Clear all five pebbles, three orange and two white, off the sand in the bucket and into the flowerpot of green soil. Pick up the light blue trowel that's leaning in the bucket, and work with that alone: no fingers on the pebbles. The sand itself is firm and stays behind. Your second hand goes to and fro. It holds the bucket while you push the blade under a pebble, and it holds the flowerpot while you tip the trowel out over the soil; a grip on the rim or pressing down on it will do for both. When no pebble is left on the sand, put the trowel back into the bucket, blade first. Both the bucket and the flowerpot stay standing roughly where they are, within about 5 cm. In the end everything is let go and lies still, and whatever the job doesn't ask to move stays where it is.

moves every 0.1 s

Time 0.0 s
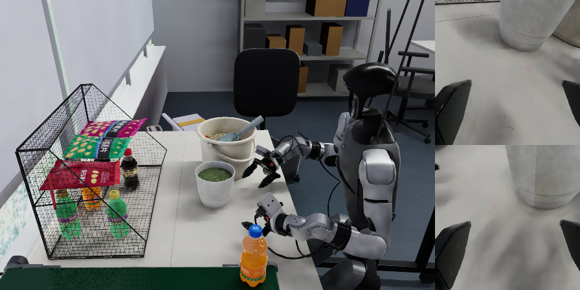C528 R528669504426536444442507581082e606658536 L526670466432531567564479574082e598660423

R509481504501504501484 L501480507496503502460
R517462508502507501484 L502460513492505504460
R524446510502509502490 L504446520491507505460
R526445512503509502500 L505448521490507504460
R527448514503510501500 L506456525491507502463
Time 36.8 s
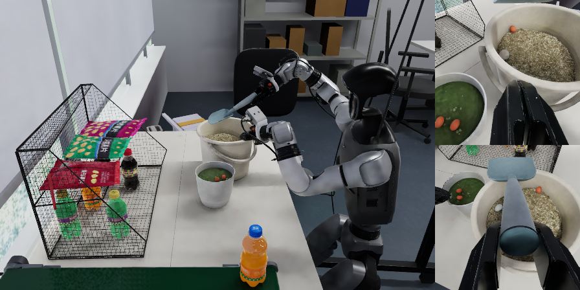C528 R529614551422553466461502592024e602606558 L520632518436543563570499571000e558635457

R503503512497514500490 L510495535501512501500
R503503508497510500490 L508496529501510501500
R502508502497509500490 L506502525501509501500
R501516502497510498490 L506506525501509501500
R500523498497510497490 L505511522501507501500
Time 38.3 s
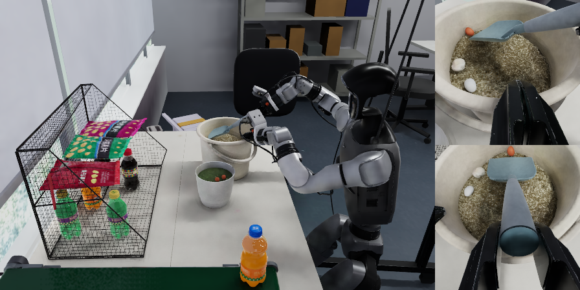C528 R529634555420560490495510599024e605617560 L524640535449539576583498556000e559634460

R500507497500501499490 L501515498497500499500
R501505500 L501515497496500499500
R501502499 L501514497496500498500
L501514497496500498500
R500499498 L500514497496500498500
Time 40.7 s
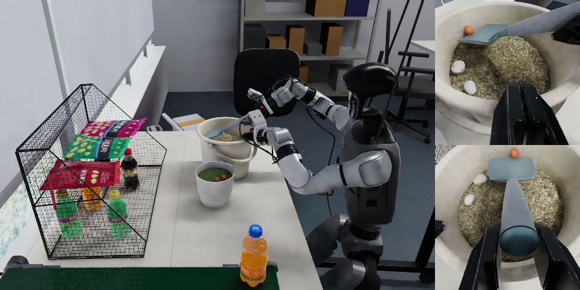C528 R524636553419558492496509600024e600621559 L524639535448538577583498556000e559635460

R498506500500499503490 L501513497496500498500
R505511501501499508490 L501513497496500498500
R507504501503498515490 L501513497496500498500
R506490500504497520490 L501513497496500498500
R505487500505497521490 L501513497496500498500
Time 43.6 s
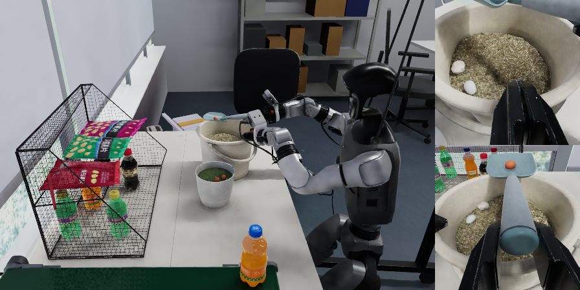C528 R528632555402519490489500599024e616636556 L524639535448538577583499556000e559634460

R500499498 L498484490496498498500
R500499498 L498482490497498498500
R499498494501493499490 L492478482501493499500
R499496490501486498490 L488477473503490500500
R499498494501489498490 L491481479503492500500
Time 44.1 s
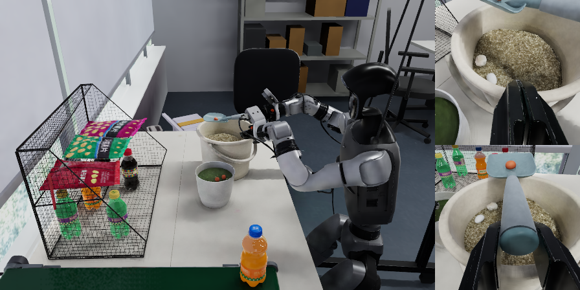C528 R528631553404520481480498598024e615634557 L521635527443544569577501563000e558632459

R499500496501490497490 L490490476502492500500
R499500494501489497490 L487496471502490500500
R498498494501488497490 L487497468502489501500
R499500494500488497490 L486499467502490502500
R499500494501487497490 L486502466502491502500
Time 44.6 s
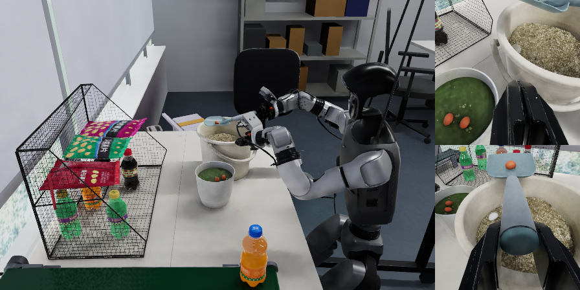C528 R527630549410524464462498593024e612629558 L515636514433544560567500574000e558636453

R499500494501488497490 L485503466502492501500
R499500494501488496490 L487504469502494501500
R500500493501488496490 L487508469502495501500
R500500494501488496490 L487509470502496502500
R501501489502489495490 L488511473503497502500
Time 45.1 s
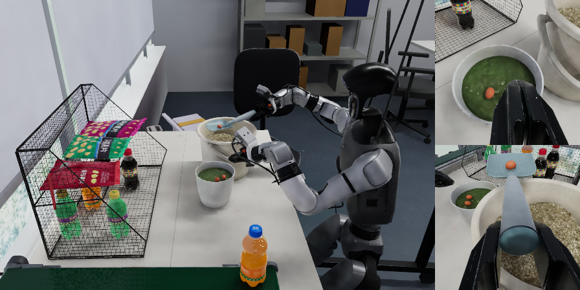C528 R527628546419528448445497584024e607625559 L509643498429546553560500580000e559641442

R502502485504489494490 L487515474503496503500
R503503487503493495490 L491511483502498503500
R504504481505495494490 L493513489502499503500
R506504473506496492490 L493518491502499503500
R508502462509496491490 L494527493501499503500
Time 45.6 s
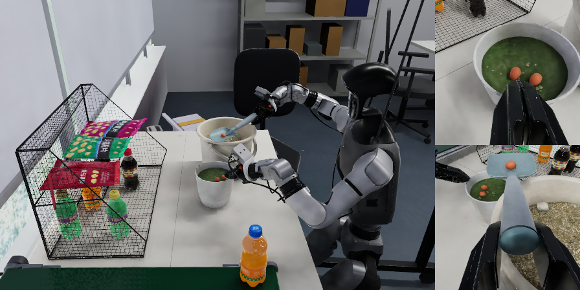C528 R528629539427538443437495578024e605622559 L507652491427545552557498582000e563645435

R509503459509497491490 L496527498501499503500
R508505469506498492490 L498519500
R503516482507499491490 L500517498
R499524493509500490490 L503516498497500497500
R497527497510500490490 L503516497496500496500
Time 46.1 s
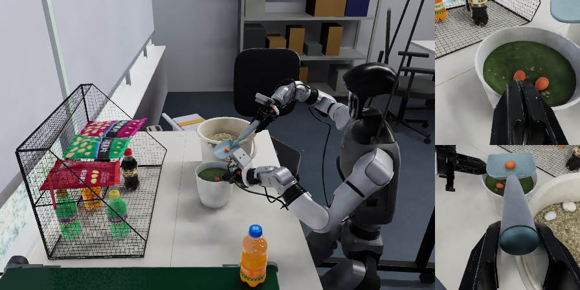C528 R530632526435554447433492574024e600618559 L504654492424537553557498582000e565648433

R498522501507501493490 L503515497496500496500
R496513499509500491490 L504515497496500496500
R493506497513499489490 L504515496496500496500
R493503497512499488490 L504515497496500496500
R496509504510502488490 L504516497496500496500
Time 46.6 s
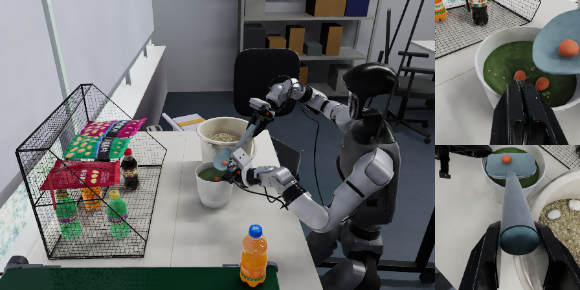C528 R528634523443568454429487569024e592614557 L504654492424537553557498582000e565648433

R497506504507502490490 L504516497496500496500
R496501502506501493490 L504516497497501496500
R496499502505501494490 L504516497497501496500
R496498502505501494490 L504516497496500496500
R497499502504502496490 L504515496496500496500
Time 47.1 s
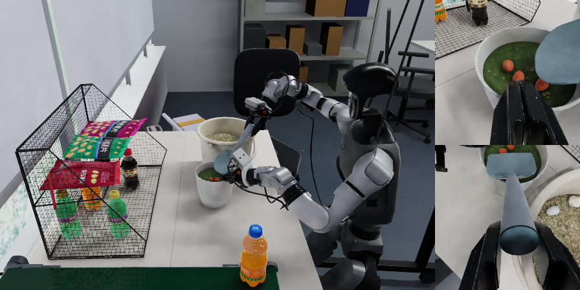C528 R527633523449576460427487567024e587610554 L504654492424537553557498582000e566648433

R498502502502502497490 L504515496496500496500
R499502502 L504516497496500496500
R499500501 L504516496496500496500
R498499501 L504516496496500496500
R498499501 L504516497496500496500
R498499501 L504516496496500496500
R498499501 L504516496496500496500
R499499501 L504516497496500496500
R498499501 L504516496496500496500
R498499501 L504516497496500496500
R498499501 L504516497496500496500
R498499501 L504516496496500496500
R499499501 L504516497496500496500
R501484510494503503490 L506496501496501496500
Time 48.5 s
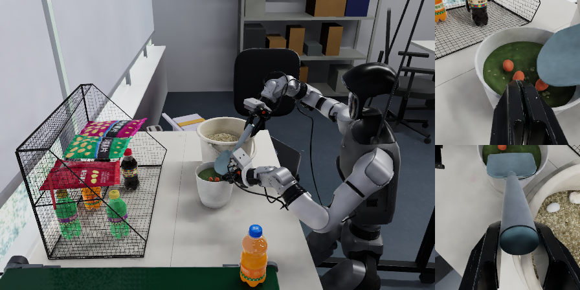C528 R527634523451578461428488568024e586609553 L504654492424537553557498582000e566648433

R505470519488504506490 L508476504496501496500
R507461525484505509490 L515464516498503496500
R507460525484504509490 L517452527502503500500
R506466524487503509490 L519461532502504500500
R505474524490503508490 L519471530501504500500
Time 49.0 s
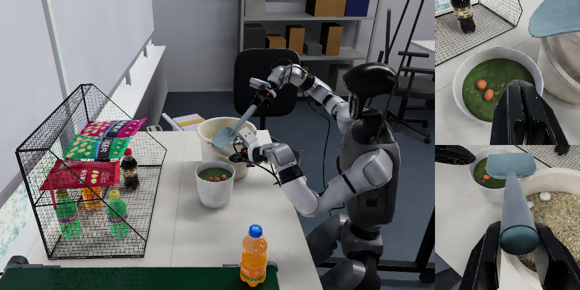C528 R529620536439564454435493576024e595606557 L511641501428543554560500580000e560641444

R504480524492502507490 L517477529501503500500
R503483526495502506490 L516479531501505500500
R503487530497503506490 L516481534501506500500
R503493531499505505490 L514484531500506500500
R503500529501504504490 L514488534500509500500
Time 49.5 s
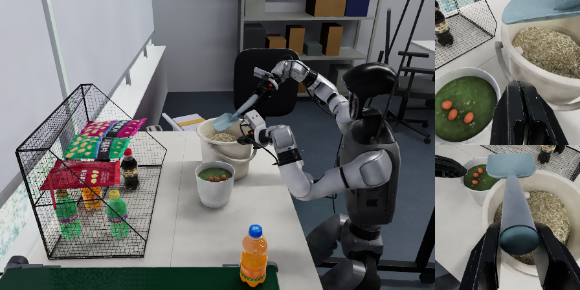C528 R531615548432556453439492579024e600606558 L518633515432543560567500575000e558636455

R502503527502503504490 L514491538500512500500
R501504523503503503490 L511493535501511500500
R500511520504503501490 L510499534501511500500
R500518518506502500490 L509503534501513500500
R500514512504502500490 L505502524501509501500
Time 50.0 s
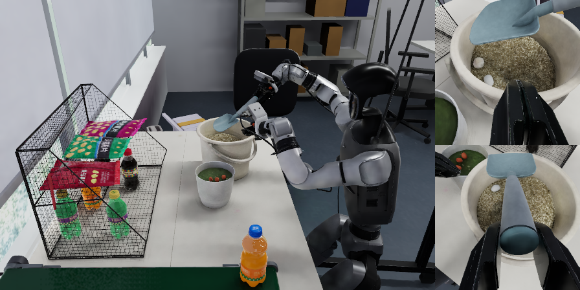C528 R531621557430559459442487580024e602607558 L523633529446544571579499561000e558631460

R499515507504501499490 L503507517501506502500
R498517503504501499490 L503511513501504502500
R498521502504500498490 L503513512502504501500
R498517499503499498490 L501512508502502501500
R498512500503500499490 L500509505
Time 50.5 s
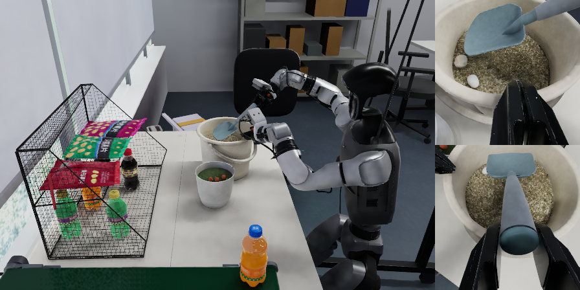C528 R531629559431563464443483580024e603608559 L524639533450544574583499556000e558632460

R499512500 L499507503
R499510501502500499490 L500505502
R499506500501500500490 L501508501
R499506500501500499490 L502511500
R499508501 L502513500
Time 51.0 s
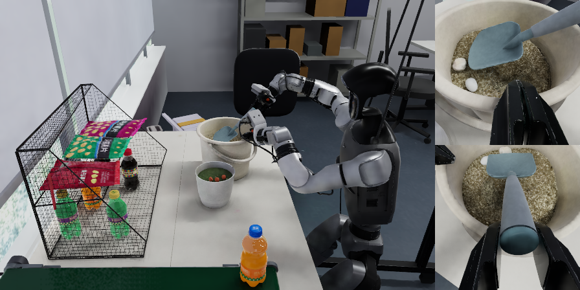C528 R531633559433565466442482579024e603609559 L524640534449540576582498557000e559634460

R499507501502501499490 L501515499
R500504501 L501515498497501499500
R500502500 L501514498496501499500
L501514497496500498500
L501514497496500498500
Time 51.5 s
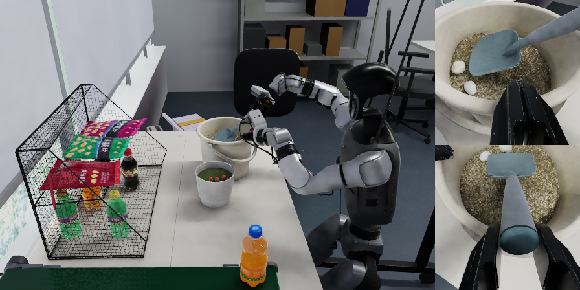C528 R530635559433567467442481579024e603609559 L524639535448538577583498556000e559635460

L502513497496500498500
L501514497496500498500
L501514497496500498500
L501514497496500498500
L501514497496500498500
L501514496496500498500
L501514497496500497500
L501514496496500497500
L501514497495500497500
L502514497495500498500
R499504500 L502514497495500498500
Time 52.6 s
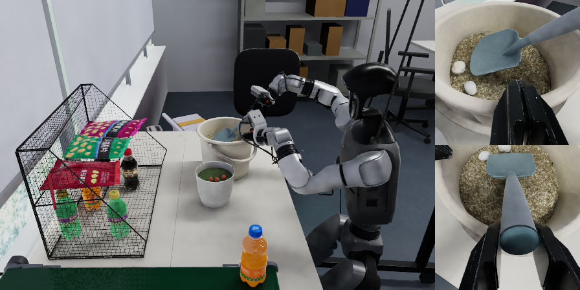C528 R530635560433567468443481580024e603609559 L524639535448538577583499556000e559635460

R498507499500501500490 L502514497496500498500
R495508497 L502514497496500498500
R493506493 L502514497496500497500
R492503492 L502514497496500497500
R493502493 L502514497496501497500
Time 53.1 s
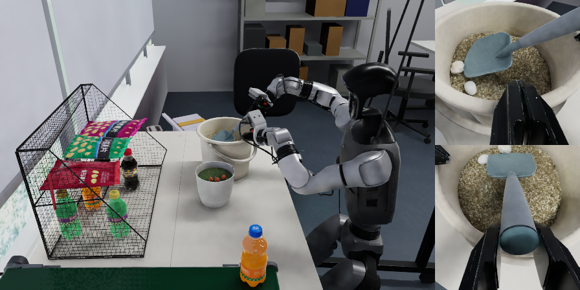C528 R528636557432566468443481580024e602611559 L524639535448538577583499556000e559635460

R493503494 L502515496495501498500
R493504494 L502515497495500498500
R493503494 L501514496495500498500
R494502495 L501514496496500498500
R494501495 L502514497496501497500
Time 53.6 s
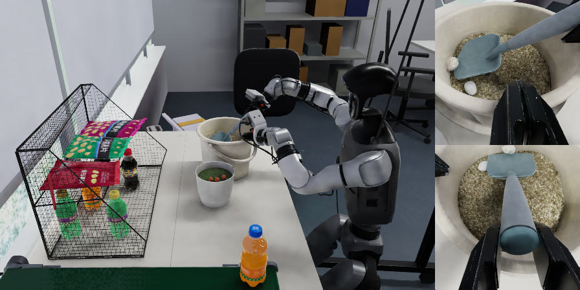C528 R525637555432566468443481580024e599612558 L524639535448538577583499556000e559635460

R493501494 L501514497496500498500
R499505498496501503490 L501514496496500498500
R504510502492502506490 L502514497496500498500
R506503500488502511490 L502514497496500497500
R504491498487502514490 L501514496495500497500
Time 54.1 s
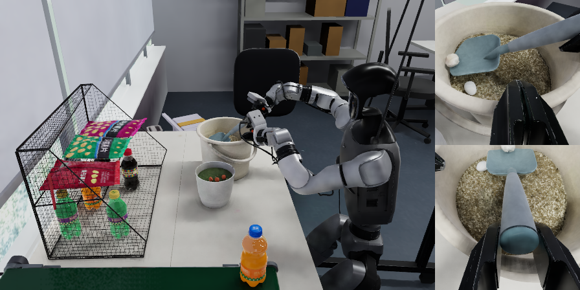C528 R526640556427559465448484584024e603614559 L524639535448537577583498556000e559635460

R504489497485502514490 L502514497495500497500
R503489497485501513490 L502515497495500498500
R502489497485501514490 L501514497496500498500
R501488498485501514490 L502514497496501498500
R501487501486501514490 L502514497496500498500
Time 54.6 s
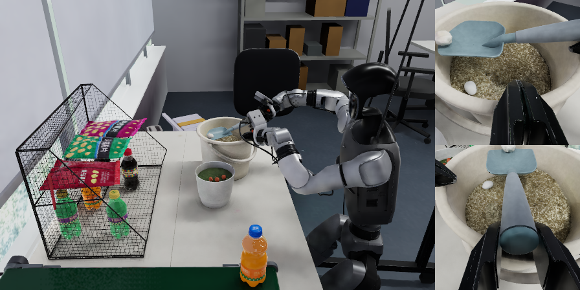C528 R528639556419540458452494588024e609615560 L524639535448538577583499556000e559635460

R502487503488500513490 L502514497496500497500
R504488505490501511490 L501514497496500497500
R502491504494501507490 L502514497496501497500
R500493502497500505490 L502514497495500498500
R499495501499500503490 L502514497495500498500
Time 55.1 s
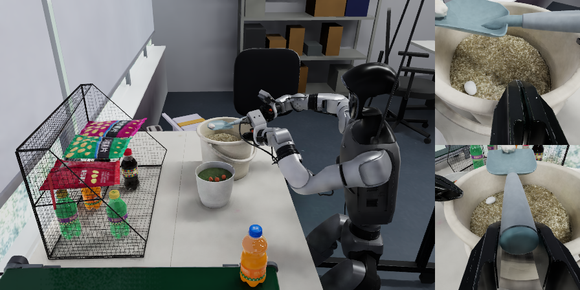C528 R529636556414525455453499588024e611618560 L524639535448537577583498556000e559635460

R500497501 L501514496495500498500
R500498501 L502514497496501498500
R500497501 L502514497496501498500
R500497501 L501514497496500498500
R500497501 L501514497496500497500
R500497501 L501514496496500497500
R500497501 L502514497496500498500
R500497501 L502514497495500498500
R500497501 L501514496495500498500
R500498501 L502514497496500497500
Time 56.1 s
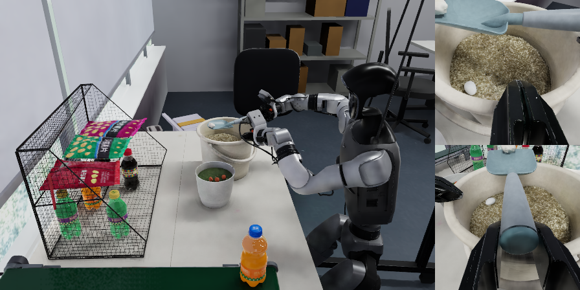C528 R529635556414524455453499588024e611618560 L524639535448537577583498556000e559635460

L502514497496500498500
L501514497495500498500
L501500494495499497500
L499485490495498497500
L499482490497498497500
R500498492500497499490 L493478482501494499500
R500496484501493497490 L488477473503490500500
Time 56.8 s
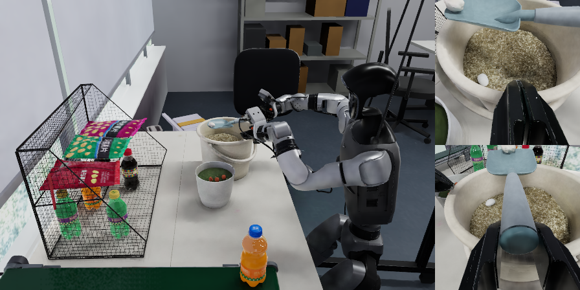C528 R529634556415524454452499588024e611618560 L522636529445545571579501561000e558632460

R500497486501494497490 L491482479503492501500
R501500485502494497490 L490490477502492501500
R501503485502494496490 L487496471502490501500
R501501483503493496490 L486497467502489501500
R501501484503494495490 L487498468503490501500
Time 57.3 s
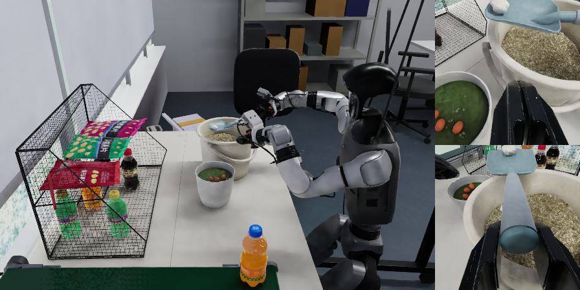C528 R529632550420527447445499583024e609616560 L517635517435544562569500572000e558635454

R502502483504494495490 L486501467502491501500
R501502484504495495490 L486503467502492501500
R501502483504495495490 L486506468502494501500
R502502484504496495490 L486508468502495502500
R502502484504496495490 L486508470502496502500
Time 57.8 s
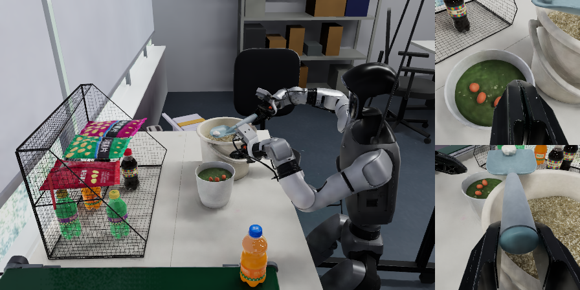C528 R529631543425533442438498579024e608614560 L510641501429546554561500579000e559640445

R502501482505496495490 L487511473503496503500
R502500480505496494490 L487516474503496502500
R503503485505497495490 L491511483502498503500
R503504485505498494490 L493512489502499503500
R503502482507499493490 L494519491501499503500
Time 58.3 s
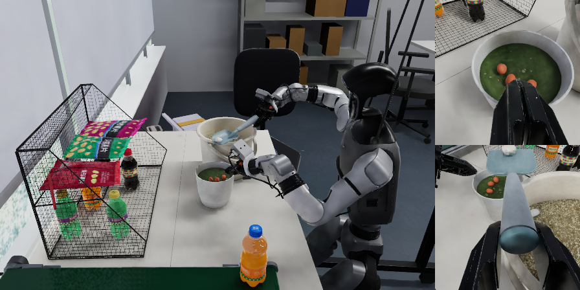C528 R530629535430541441435497576024e607612559 L507650492427545552557499582000e562644436

R504501478508499492490 L495528493501499503500
R506503477509499491490 L496529498501499503500
R503512484509500490490 L498519500
R500519492509500490490 L500517498
R498527499510500489490 L503516497496501497500
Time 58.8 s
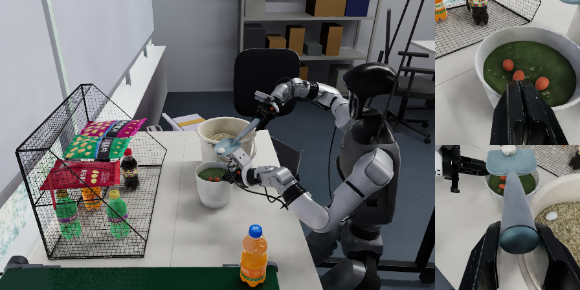C528 R530630527437554445432495573024e602610559 L504654492424537553556498583000e565648433

R498527502512501489490 L503515497496500496500
R497519500512500490490 L504515496496500496500
R496513500511500490490 L504515496496500496500
R495508500511500490490 L504516497497500496500
R495508503511502489490 L504516497496500496500
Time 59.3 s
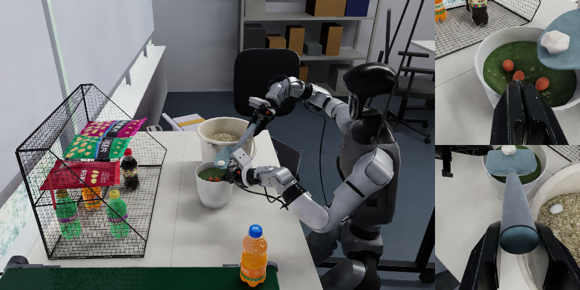C528 R529634525445568452429493570024e594611557 L504654492424537553557498582000e565648433

R495505502511502490490 L504516497497500496500
R495503502510502491490 L504516497496500496500
R495501502509501492490 L504516497496500496500
R497503504506501495490 L504516496496500496500
R497502504506501495490 L504515497496500496500
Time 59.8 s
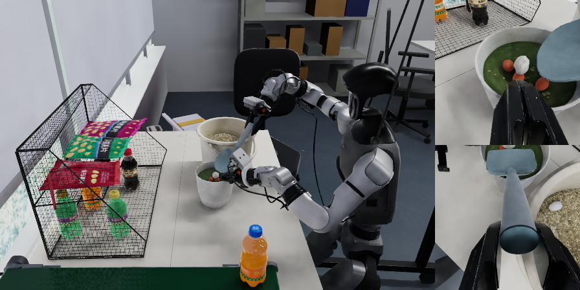C528 R527633524453578459428493569024e586607553 L504654492424537553557498582000e566648433

R496500502506501496490 L504516497496500496500
R494497501507501496490 L504516497496500496500
R496499501506501495490 L504515497496501496500
R497500502505501497490 L504516497496500496500
R498502503504501498490 L504516497496500496500
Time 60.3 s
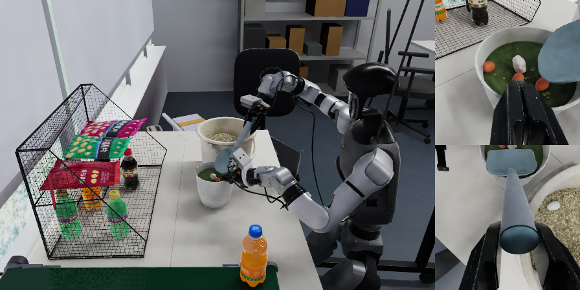C528 R526631523457582463427493568024e583604551 L504654492424537553557498582000e566648433

R498503503503501499490 L504515496496500496500
R497501502 L504515497496500496500
R498501501 L504516497496500496500
R498500501 L504516497496500496500
R498500501 L504516497497501496500
R498500501 L504516497497501496500
